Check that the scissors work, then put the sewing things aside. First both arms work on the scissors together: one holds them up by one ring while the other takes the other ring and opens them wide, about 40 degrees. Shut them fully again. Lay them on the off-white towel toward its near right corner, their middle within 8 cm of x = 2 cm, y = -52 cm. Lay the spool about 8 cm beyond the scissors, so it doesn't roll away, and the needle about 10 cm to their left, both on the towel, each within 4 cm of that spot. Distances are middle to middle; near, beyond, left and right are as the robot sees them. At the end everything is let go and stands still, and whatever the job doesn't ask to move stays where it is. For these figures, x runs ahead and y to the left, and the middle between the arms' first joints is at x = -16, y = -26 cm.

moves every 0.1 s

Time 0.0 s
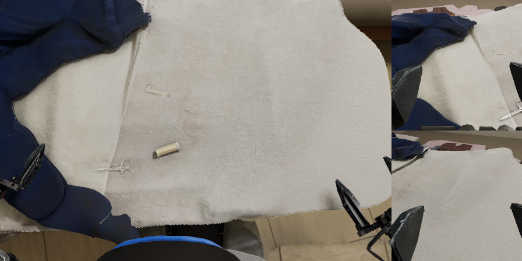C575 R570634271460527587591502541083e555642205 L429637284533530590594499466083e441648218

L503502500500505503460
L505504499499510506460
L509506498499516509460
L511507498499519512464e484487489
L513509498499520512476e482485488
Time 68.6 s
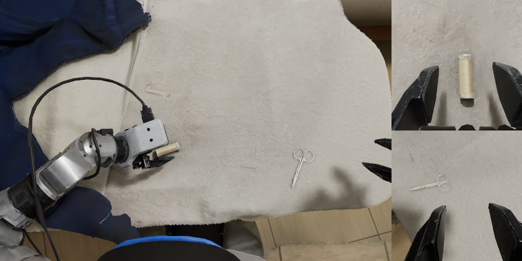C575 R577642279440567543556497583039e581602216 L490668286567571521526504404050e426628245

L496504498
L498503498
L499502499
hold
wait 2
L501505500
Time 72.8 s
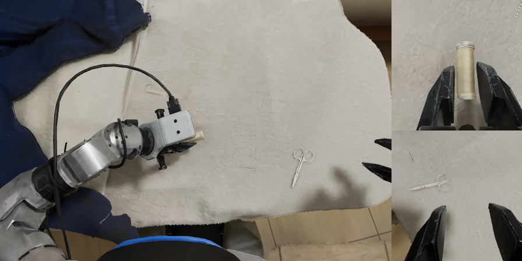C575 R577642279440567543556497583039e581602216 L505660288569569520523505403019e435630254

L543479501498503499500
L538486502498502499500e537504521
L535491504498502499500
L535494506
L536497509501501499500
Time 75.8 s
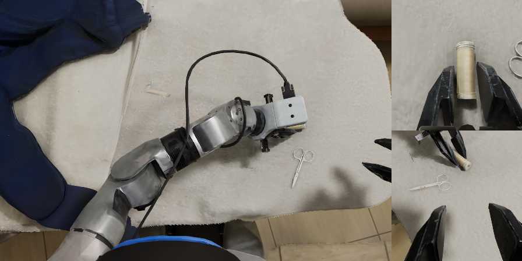C575 R577642279440567543556497583039e581602216 L554664295577563510510503401019e479629265

hold
hold
L500500500500500500524
L500500500500500500524
L500500500500500500515
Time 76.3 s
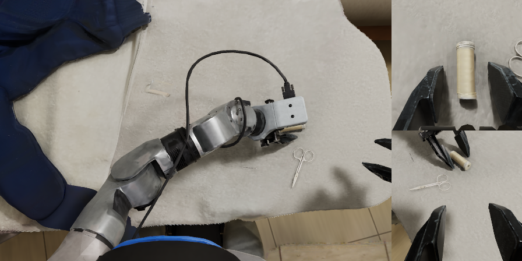C575 R577642279440567543556497583039e581602216 L554665295577563510510503401041e479629265

hold
hold
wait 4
L496492500
L493484500
L490470498
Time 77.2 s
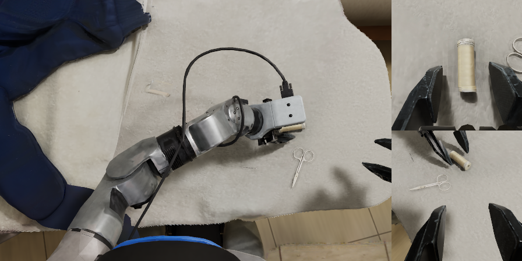C575 R577642279440567543556497583039e581602216 L552662295576564510509504401042e477628266

L487461498
L486455496
L484455496
L491469497
L497483498
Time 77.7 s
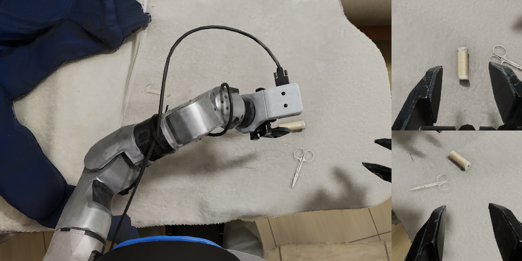C575 R577642279440567543556497583039e581602216 L546648294576564510509504400042e471624270

L499494501
L500495500
L501495501
L501496501
L500498502
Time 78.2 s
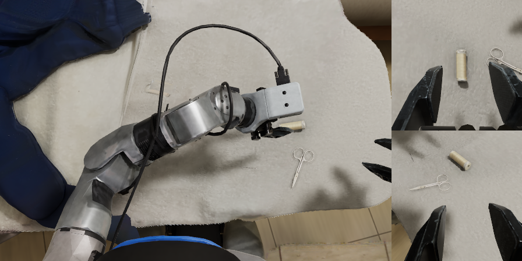C575 R577642279440567543556497583039e581602216 L546646293577563509509503400042e471623270

hold
hold
hold
hold
hold
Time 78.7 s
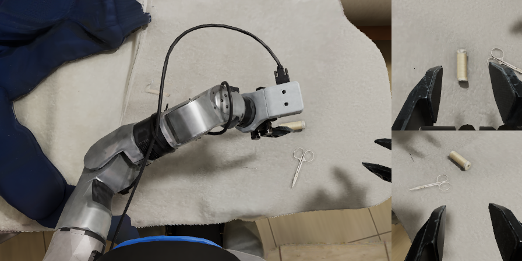C575 R577642279440567543556497583039e581602216 L546646293577563509509503400042e471623270

hold
hold
hold
hold
hold
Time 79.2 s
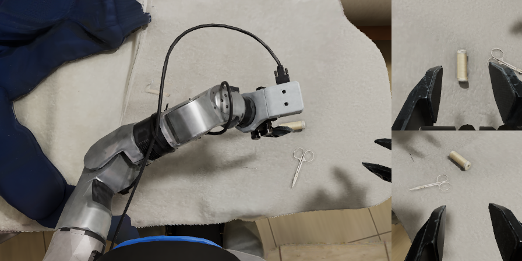C575 R577642279440567543556497583039e581602216 L546646294577563509509503400042e471623270

hold
hold
hold
hold
hold
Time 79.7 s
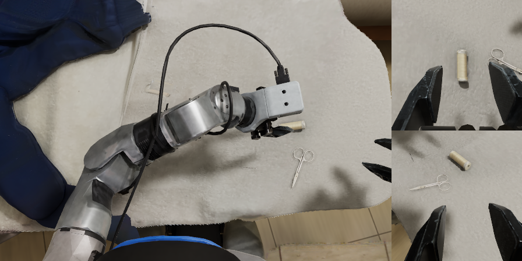C575 R577642279440567543556497583039e581602216 L546646294577563509509503400042e471623270

done
